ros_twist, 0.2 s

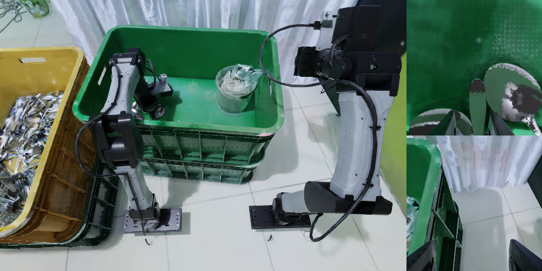R 330 -253 522, 78 -6 -62, -8 -100 0, 59. L 388 234 258, 9 -5 -99, -87 -48 -5, 28. Camera -120 33 941, 48 0 -87, -3 -100 -2

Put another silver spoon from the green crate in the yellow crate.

right_twist: {linear: {x: 0.000, y: 0.000, z: 0.000}, angular: {x: 0.00, y: 0.00, z: 0.00}}
right_gripper: {position: 0.060}
left_twist: {linear: {x: -0.005, y: -0.001, z: -0.004}, angular: {x: 0.00, y: 0.02, z: 0.00}}
left_gripper: {position: 0.025}
